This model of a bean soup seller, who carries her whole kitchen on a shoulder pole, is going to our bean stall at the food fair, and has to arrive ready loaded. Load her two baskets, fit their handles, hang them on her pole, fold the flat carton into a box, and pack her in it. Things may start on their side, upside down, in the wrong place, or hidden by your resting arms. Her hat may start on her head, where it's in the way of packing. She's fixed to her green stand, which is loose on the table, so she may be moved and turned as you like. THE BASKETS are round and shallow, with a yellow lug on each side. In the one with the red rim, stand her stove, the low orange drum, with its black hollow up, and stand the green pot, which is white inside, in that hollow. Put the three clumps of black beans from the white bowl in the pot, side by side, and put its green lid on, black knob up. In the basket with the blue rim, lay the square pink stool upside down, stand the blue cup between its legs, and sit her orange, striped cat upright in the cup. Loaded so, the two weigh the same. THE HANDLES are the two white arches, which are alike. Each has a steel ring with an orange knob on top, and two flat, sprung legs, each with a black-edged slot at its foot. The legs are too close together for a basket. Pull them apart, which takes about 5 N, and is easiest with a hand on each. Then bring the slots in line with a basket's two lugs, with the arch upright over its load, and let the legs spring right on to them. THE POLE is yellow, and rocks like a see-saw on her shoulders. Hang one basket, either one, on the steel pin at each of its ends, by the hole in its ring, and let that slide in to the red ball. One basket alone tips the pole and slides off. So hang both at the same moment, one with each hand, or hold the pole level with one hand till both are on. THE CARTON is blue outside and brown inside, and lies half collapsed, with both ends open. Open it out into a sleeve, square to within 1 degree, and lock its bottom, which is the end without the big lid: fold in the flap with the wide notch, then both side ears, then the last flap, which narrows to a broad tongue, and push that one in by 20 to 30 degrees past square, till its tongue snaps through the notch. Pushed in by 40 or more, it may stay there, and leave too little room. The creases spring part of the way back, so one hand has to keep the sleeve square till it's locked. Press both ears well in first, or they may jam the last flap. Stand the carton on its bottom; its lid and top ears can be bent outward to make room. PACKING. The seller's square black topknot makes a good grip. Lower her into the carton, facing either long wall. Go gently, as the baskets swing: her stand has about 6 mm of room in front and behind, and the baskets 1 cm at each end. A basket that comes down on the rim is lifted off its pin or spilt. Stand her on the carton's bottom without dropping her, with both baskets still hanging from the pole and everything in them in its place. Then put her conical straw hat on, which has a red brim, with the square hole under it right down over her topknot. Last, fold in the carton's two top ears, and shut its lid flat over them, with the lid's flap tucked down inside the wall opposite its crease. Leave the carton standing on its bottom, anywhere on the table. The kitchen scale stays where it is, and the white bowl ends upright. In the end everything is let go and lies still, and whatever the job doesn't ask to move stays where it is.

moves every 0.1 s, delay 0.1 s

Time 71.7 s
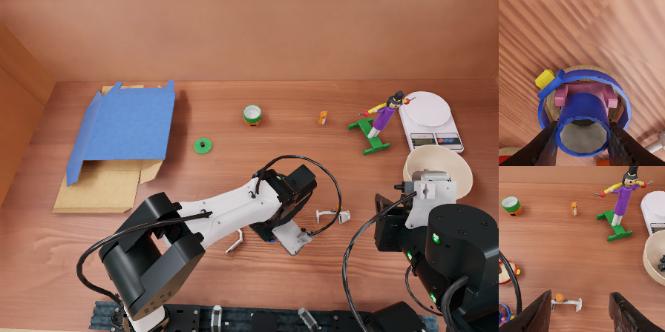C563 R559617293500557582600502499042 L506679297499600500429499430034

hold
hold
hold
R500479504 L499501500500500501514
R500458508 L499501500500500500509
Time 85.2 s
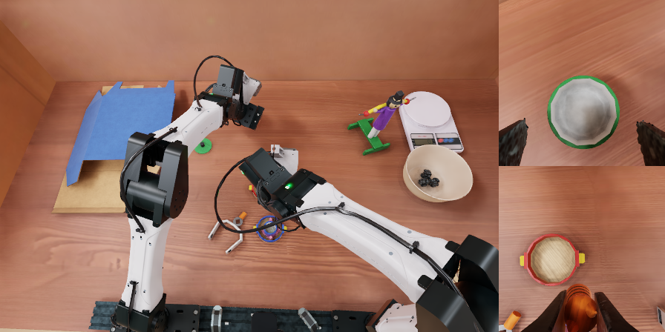C563 R514660317503587550600502490021 L492673383532579552586499449078

R493494440501476498490
R490501447500473498490
R495506465499481498490
R499507479499488499490
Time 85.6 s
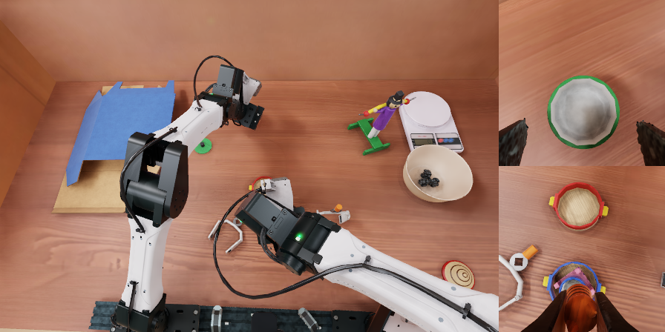C563 R509658296490586549599502516021 L492673383532579552586499449078

R502510488500494499490
R503515489500496500490
R503514490
R504513490
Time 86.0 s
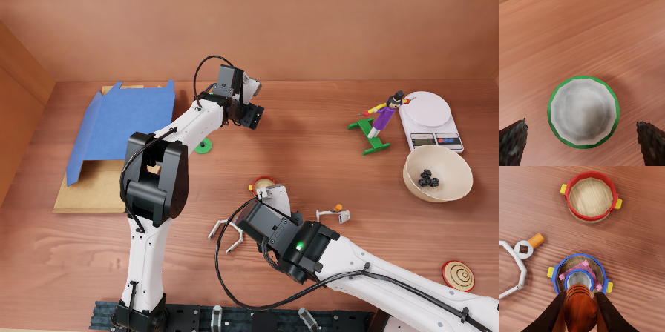C563 R508661295487586549598502522021 L492673383532579552586499449078

R503509490
R504507490499498498490
R504506491499498498490
R504506491
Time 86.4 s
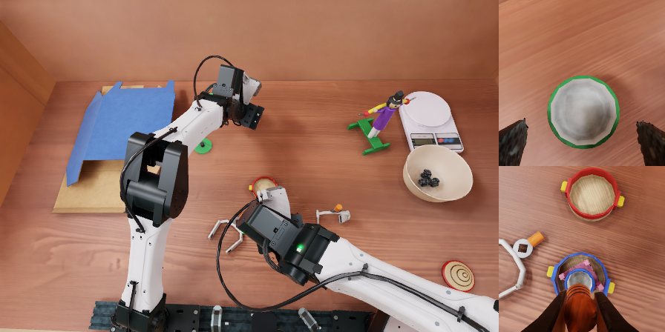C563 R508662294486586549597503522021 L492673383532579552586499449078

R504506491
R504506491
R504506491
R504506491
R504504494
R503501497
R501499498
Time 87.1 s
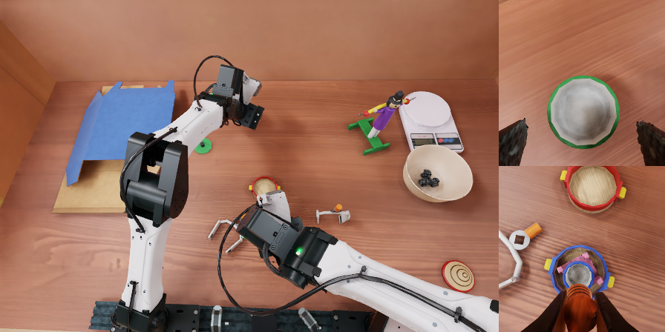C563 R509664293487587548597501524021 L492673383532579552586499449078

R501498499
R501498499
R501498499
R501498499
R501498499
R501498499
R501498499
R501498499
R501498499
R501498500
R501498500
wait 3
R496503508503500497490
R493508515506500494490
R493512515506500494490
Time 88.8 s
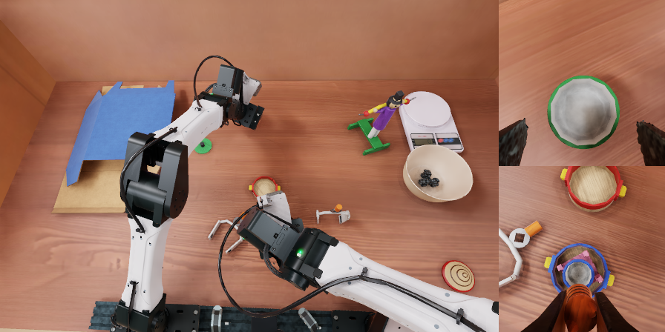C563 R509664293487587548597501524021 L492673383532579552586499449078

R495511512504501495490
R496508509503501498490
R497509507503501498490
R499509505
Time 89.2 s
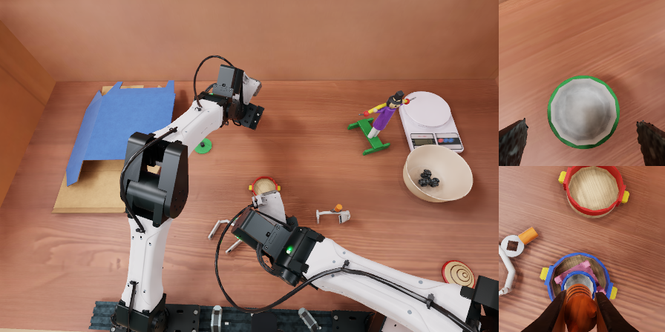C563 R507667295490586551597497524021 L492673383532579552586499449078

R502511503501500497490
R502510502
R502508502
R502507503
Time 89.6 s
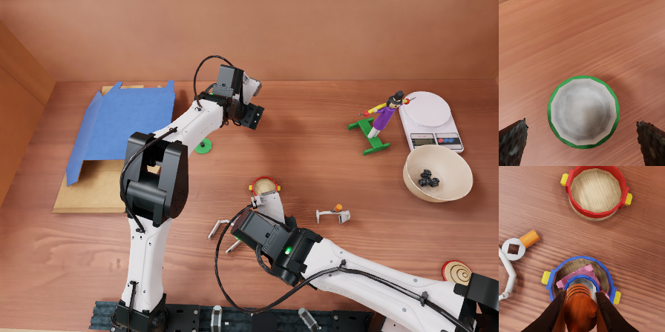C563 R507668295489585552597497524021 L492673383532579552586499449078

R502506503
R502506503
R502507503
R502506503
R502506502
R502506503
R502506503
R502506503
R502506503
R502506503
R502505502
R501503502
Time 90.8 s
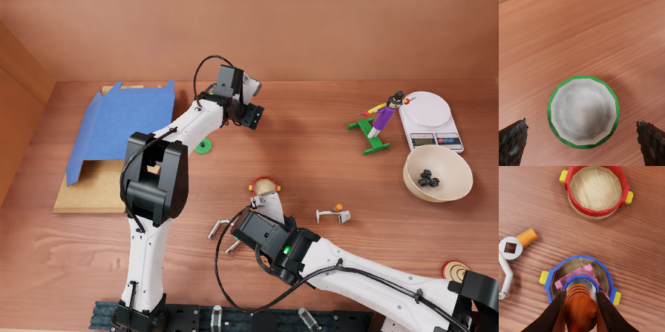C563 R507669295490585551597496525021 L492673383532579552586499449078

R501501502
hold
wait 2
R501506501
R501511501
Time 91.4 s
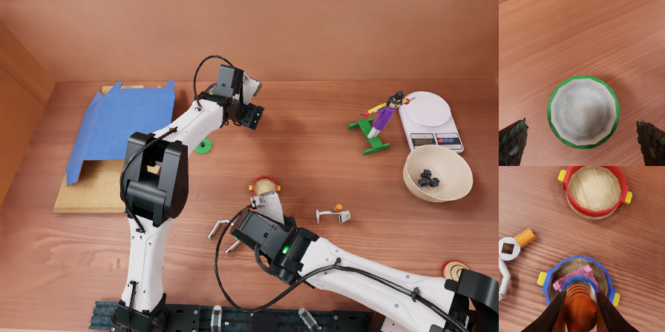C563 R507670296491585552597496524021 L492673383532579552586499449078

R502514500
R502512500
R501508500
R501506500
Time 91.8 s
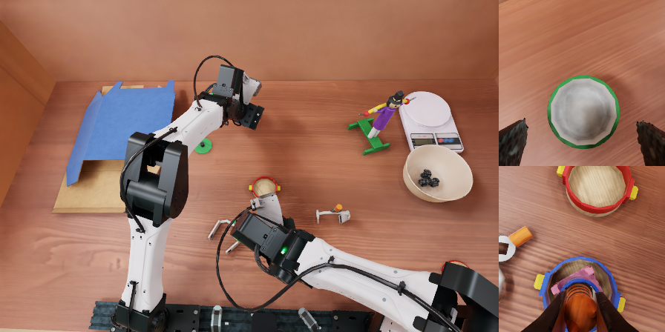C563 R507674296491585552597495524021 L492673383532579552586499449078

R501504500
R502503500
hold
hold
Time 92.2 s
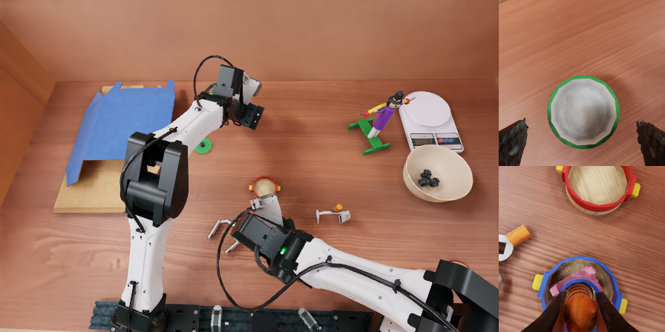C563 R507675296491585552597495524021 L492673383532579552586499449078

hold
hold
R501500501500501500514 L505512504
R500500500500501500509 L510525509501501499500
R496493502501500502505 L510529509
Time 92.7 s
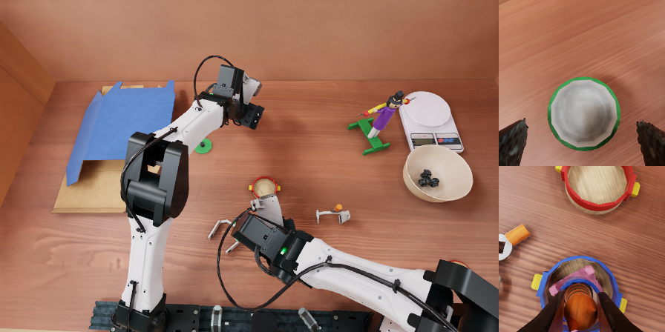C563 R507675296491585552597495524024 L492673384532579552586499449078

R493488504502500504500 L508528505
R493481504502500504500 L507517504
R493475504502500504500 L507507506
R493468505502501504500 L507503505
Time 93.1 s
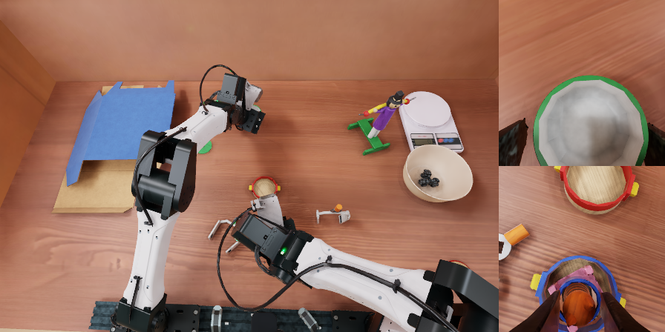C563 R508675296492585552597494524030 L493683386532579552586499449078

R491462508503501506500 L507504503
R490461508503501506500 L506504502
R491463506503500506500 L506503501
R491468506503501505500 L506501501
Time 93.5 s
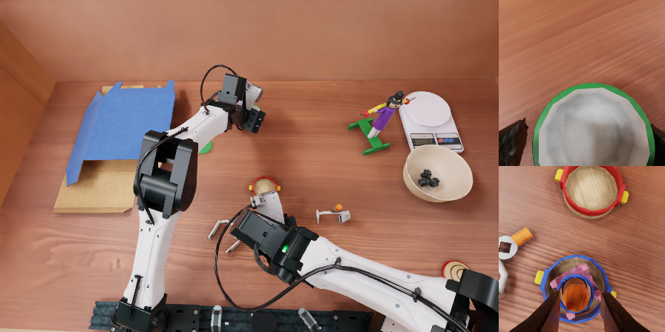C563 R507668296493585552597494524030 L493684387532579552586499449078

R492472506503501505500 L506501500
R493477505503501505500 L506501500
R493480505502500505500 L505501499
R493481504502500505500 L505502499
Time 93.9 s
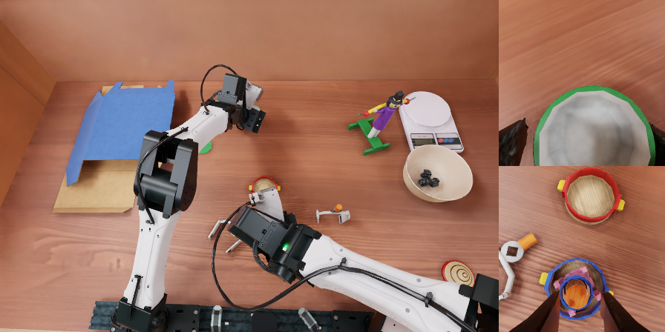C563 R507665296492585552597494524030 L493684388532579553586499449078

R493482504502500505500 L506502499
R493482504502500505500 L505502499
R493482504502500505500 L505502499
R493482504502501505500 L506501499
R493482504502501505500 L505501499
R493482504502500505500 L505501499
R493483504502500505500 L505502499
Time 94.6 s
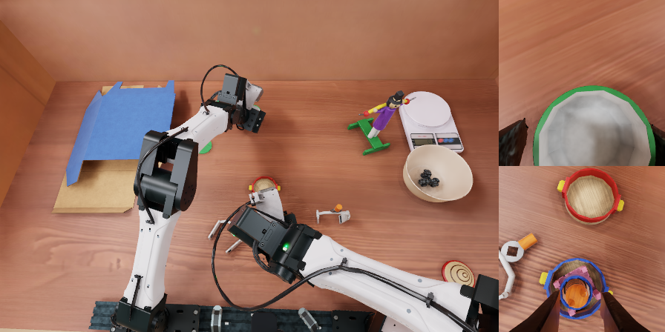C563 R507665296493585552597494524030 L493684388532579553586499449078

R493483504502500505500 L505501499
R493483504502500505500 L505501499
R493483504502501505500 L505501499
R493483504502501505500 L505501499
R494485504502500505500 L505501499
R496489503501500504500 L505502499
R497489502501500503500 L505502499
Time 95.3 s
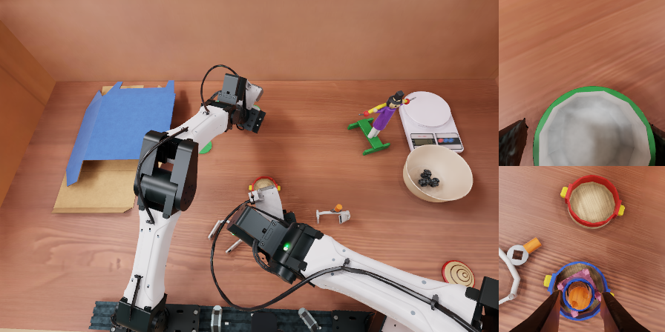C563 R506663296491584553597495524030 L493684388532579553586499449078

R497490502501501503500 L504501499
R497490502501501503500 L503500499
R497491502501500503500 L502500500
R497491502501500503500 L502500500
R497490502501500503500 L502500500
R497491502501501503500 L502500500
R497491502501501503500 L502500500
R497491502501500503500 L502500499
R509475506500501503500 L502500499500500500470
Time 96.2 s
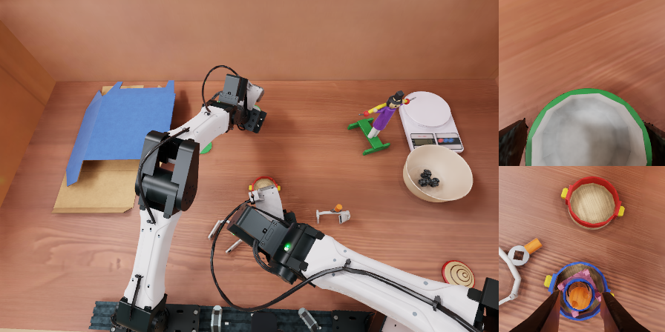C563 R506663296491584553597495524030 L494684388533579553586499449078

R522459510498502503500 L501500499500500500470
R540453518496503504500 L501490503501500500485
R550457522494502506500 L502480506503500499492
R560471521492500504500 L502476506503500499492
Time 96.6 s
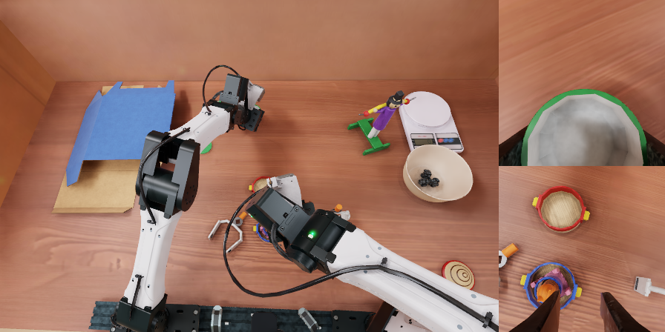C563 R519653300496586551598495517030 L495683388533578553586499449057

R561479520490497504500 L501477503502500499492
R560483519490495504500 L500471501
R560484520490494504500 L500463501
R559485520491493504500 L504464481503500499490
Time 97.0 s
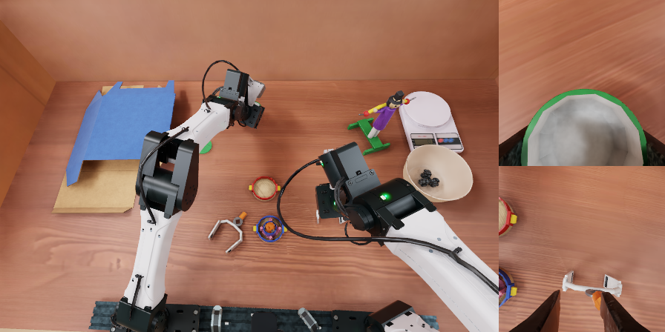C563 R546648307501591541600496508030 L495680388533579552586499449057

R559488523491493504500 L508468460504501499490
R559496524490493504507 L510472446
R561500525490494504507 L511476445
R562502526491494505510 L508481445
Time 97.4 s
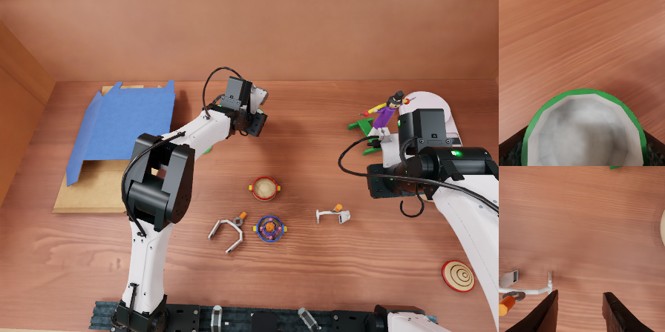C563 R571646313502596529600497503035 L497676377534578553585499447057

R564504527491495504507 L504486443500499500490
R564507528492496504510 L503487442
R565510528492497503507 L504486443
R564519527494498503500 L504486443501499499490
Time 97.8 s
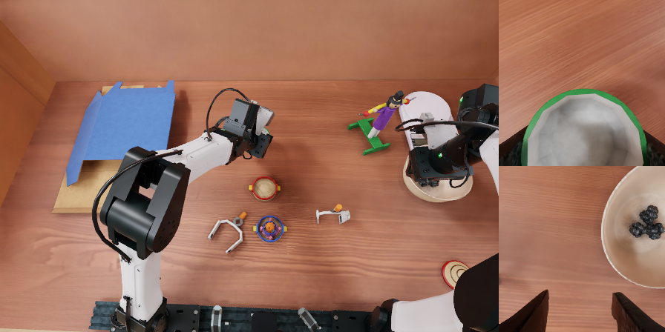C563 R596648320501599516600499501048 L500676358534579551584499446057

R564527526495498503500 L504487442
R549534519496498503500 L503489443500499500490
R537537514497498503500 L503490443
R518527509499497502500 L500492457
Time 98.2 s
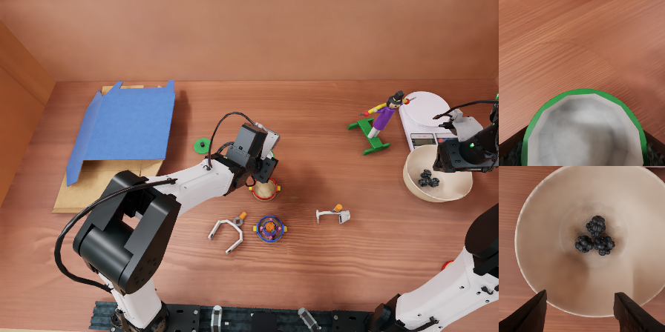C563 R617658326499600509600501500049 L503675339535579550583498444057

R509517508 L497493470502497499490
R503513505 L494496478501497499490
R501518504 L494498478
R498520500500500503500 L496496481
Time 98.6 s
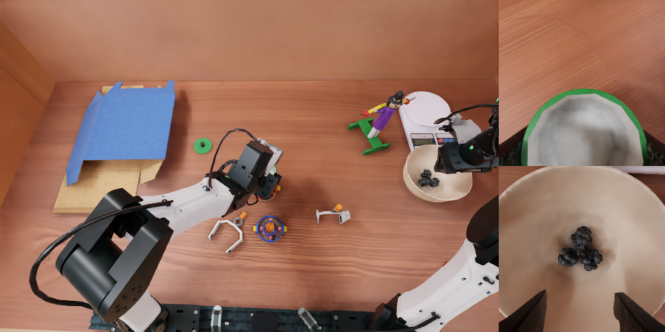C563 R621663329501599511600499502049 L504675329535579550583498445057

R496522496498500504500 L496495485
R496518495497500504500 L495494490
R496514496498500504500 L494493493
R497512496498501504500 L494493494
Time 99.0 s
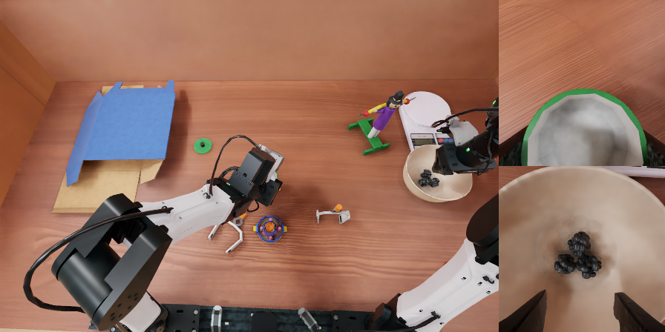C563 R621666329501599511600499503049 L504675326534579550584498445057

R496511497498501504500 L494493494
R497510497498501504500 L494493494
R497510497498500504500 L494494494
R497510497498500504500 L495494494
R497510497498501504500 L494494494
R497510497498501504500 L495494494
R497510497498501504500 L495494494
R497510497498500504500 L495494494
R497509497498501504500 L494494494
R497509497499501504500 L494494494
R497509497499501504500 L496494496
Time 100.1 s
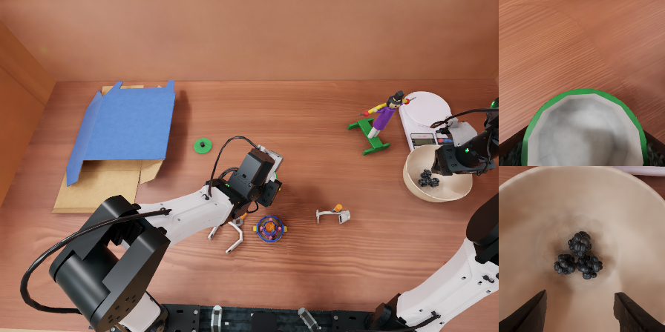C563 R621666329501599511600499503049 L504675326534579550584498446057

R497509497498500504500 L496496497
R497509497498501503500 L496496496
R498509497498501503500 L496496496
R497509497498501504500 L496496496
R497509497499500504500 L496496496
R497509497499500504500 L496496496
R497509497498501504500 L498497498
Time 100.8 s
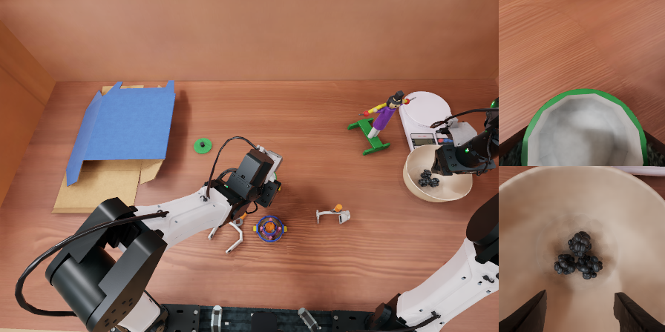C563 R621666329501599511600499503049 L503674325534579551584498446057

R497509497498501504500 L499499499
R497509497499501503500
R497509497499501504500
R497509497498501504500
R497508497498501504500
R498508497498501503500
R497508497499501503500
R497508497499501504500 L500503500
R497508497498501504500 L499506500
R497508497499501504500 L498513500
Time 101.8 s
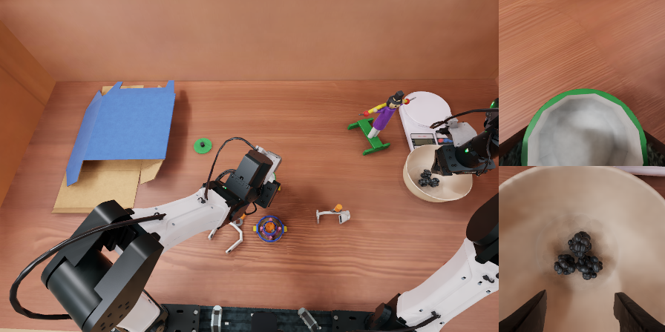C563 R621666329501599511600499503049 L503674325535578552584498446057

R497508497499501504500 L497520501498499501490
R497508497498501504500 L496523500497499502490
R497508497498501503500 L496526499496499503490
R498508497498501503500 L495523499497499503490
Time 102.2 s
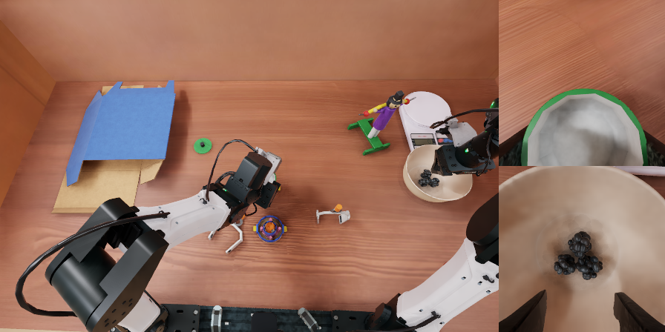C563 R621666329501599511600499503049 L503675326536577553584498446057

R497508497498501504500 L496520499497499502490
R497508497499501504500 L496517499497499502490
R497508497499501504500 L496515499497500502490
R497508497499501504500 L497514499497500502490
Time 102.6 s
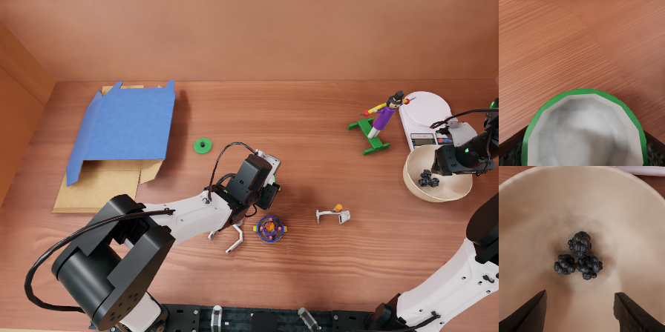C563 R621666329501599511600499503049 L503678325535577553584498446057

R497508497498501504500 L497513499497500502490
R497508497498501503500 L496513499497500502490
R498508497498501503500 L497513499497500502490
R497508497498501504500 L497513499497500502490
R497508497499501504500 L497513499497500502490
R497508498499501504500 L497513499497500502490
R497508497499501504500 L497513499497500502490
R497508497498501504500 L497511500
R497508497498501503500 L498505501
